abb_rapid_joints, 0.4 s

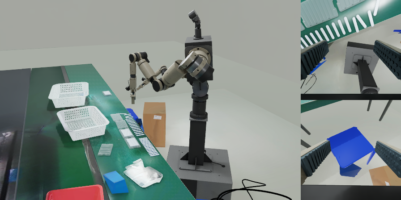R joints 118 -88 69 83 -10 -58 -153, 581 -436 13, 76 -2 -65, -3 -100 -1, 76. L joints -135 -121 118 -81 5 130 -46, 472 222 129, 0 0 -100, 14 -99 0, 75. Base. Head 0 36. Camera 38 2063 832, 16 -93 -34, -99 -17 0
T_ROB_R: MoveAbsJ [118.4,-88.4,69.3,83.2,-10.1,-58.5,-153.4], vmax, fine, tool0;
T_ROB_R: g_MoveTo 75.6;
T_ROB_L: MoveAbsJ [-135.0,-121.4,117.7,-81.2,4.8,129.7,-46.0], vmax, fine, tool0;
T_ROB_L: g_MoveTo 75.4;
Set_base [0.0,0.0,0.0];
Set_head [0.0,35.7];

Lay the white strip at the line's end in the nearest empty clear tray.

Set_base [19.9,0.4,-1.5];
